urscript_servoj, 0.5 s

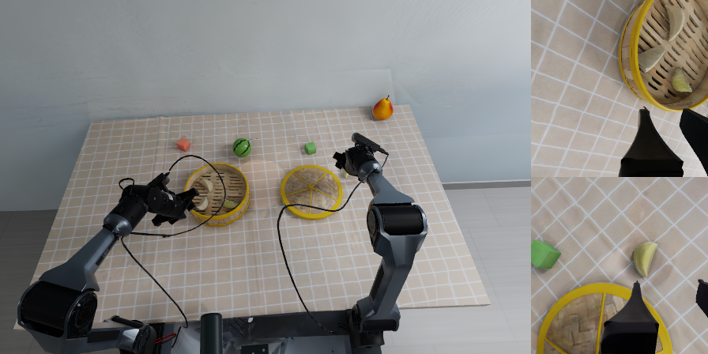R joints -1 111 -79 -17 40 49, 457 -354 89, 38 -20 -90, -63 -77 -9, 57. L joints -16 84 -59 -10 48 -42, 315 176 145, 30 -22 -93, 45 -82 34, 34. Camera -89 -42 933, 54 -2 -84, -6 -100 -2
servoj([-0.0228, 1.9395, -1.3748, -0.2913, 0.6930, 0.8632]) # right
rq_move(110) # right
servoj([-0.2719, 1.4625, -1.0343, -0.1718, 0.8389, -0.7284]) # left
rq_move(169) # left

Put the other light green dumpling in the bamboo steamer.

servoj([0.0024, 2.1953, -1.7877, -0.3405, 0.9921, 1.0150]) # right
rq_move(111) # right
servoj([-0.1785, 1.2463, -0.8262, -0.0965, 0.7471, -0.4210]) # left
rq_move(167) # left
